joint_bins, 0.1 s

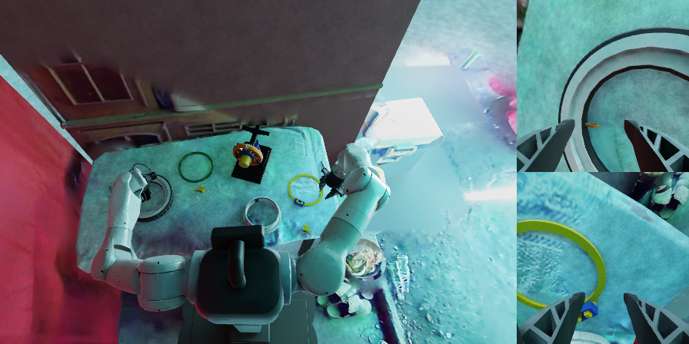R joints 10 -51 -71 -54 -134 41 -52, 424 -357 77, -14 30 -94, -90 -43 0, 42. L joints 65 -41 -69 -75 30 29 -59, 510 444 71, 42 10 -90, -78 -47 -41, 51. Camera -169 -33 1320, 50 -3 -86, -5 -100 0

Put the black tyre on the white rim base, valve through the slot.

128 128 128 128 128 128 128 126 134 129 113 134 113 130 130 155
